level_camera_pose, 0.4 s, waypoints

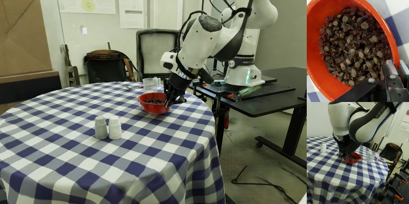R 55 284 700, -28 87 41, 48 50 -72, 7. Camera 347, 0 37 93, 100 0 0
R514571425472587541548550428007

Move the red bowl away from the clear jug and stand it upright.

R524566400472586542548550428000
